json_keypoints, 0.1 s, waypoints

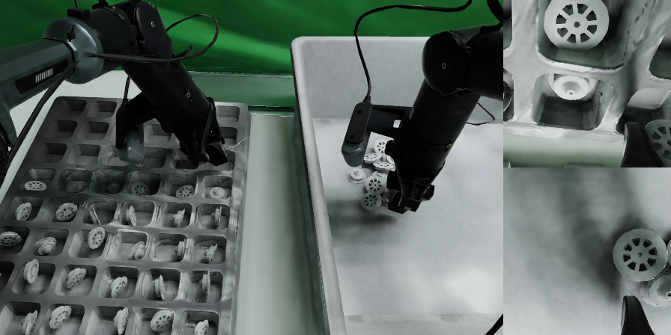R 407 -162 36, 4 2 -100, 95 -32 3, 34. L 469 88 49, 11 -38 -92, 98 20 4, 27. Camera 29 33 509, 66 1 -75, 2 -100 1
{"right": {"points": [403.1, -164.0, 155.6, 382.0, -153.3, 35.0, 432.8, -170.5, 36.5]}, "left": {"points": [455.9, 134.2, 159.1, 492.2, 93.0, 49.8, 446.3, 83.8, 48.1]}}

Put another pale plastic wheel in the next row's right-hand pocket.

{"right": {"points": [404.7, -163.0, 149.0, 385.6, -151.1, 28.3, 435.0, -168.7, 30.1]}, "left": {"points": [454.3, 134.5, 154.2, 481.3, 88.4, 46.1, 457.0, 83.8, 44.8]}}
